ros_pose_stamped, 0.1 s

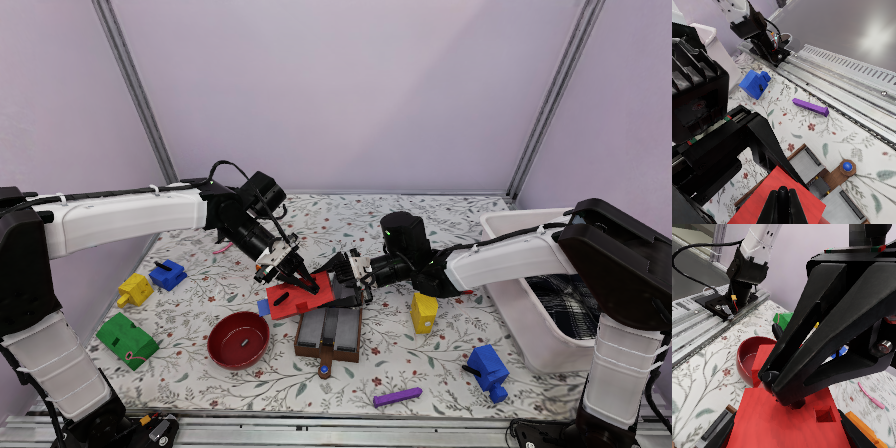R 210 48 166, -18 96 -23, 85 27 46, 60. L 191 62 197, -38 -77 -52, -70 60 -38, 9. Camera -172 9 649, 77 2 -64, 2 -100 -1
right_pose: {position: {x: 0.2098, y: 0.0484, z: 0.1660}, orientation: {x: -0.336, y: -0.707, z: -0.501, w: 0.369}}
right_gripper: {position: 0.0599}
left_pose: {position: {x: 0.1906, y: 0.0617, z: 0.1973}, orientation: {x: 0.277, y: -0.826, z: 0.349, w: 0.345}}
left_gripper: {position: 0.0089}

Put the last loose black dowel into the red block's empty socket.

right_gripper: {position: 0.0196}
left_pose: {position: {x: 0.1906, y: 0.0619, z: 0.1972}, orientation: {x: 0.275, y: -0.828, z: 0.346, w: 0.345}}
left_gripper: {position: 0.0000}
